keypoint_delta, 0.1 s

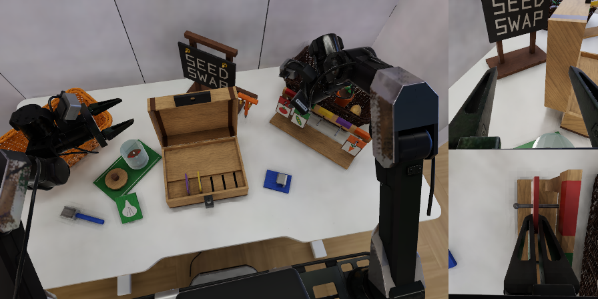R 193 645 482, -35 90 26, 60 0 80, 6. L -250 567 399, 83 6 55, 55 0 -83, 70. Camera 757, 0 89 46, 100 0 0

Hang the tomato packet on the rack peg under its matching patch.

R500500500495500493505500507 L500500500502500496497500504
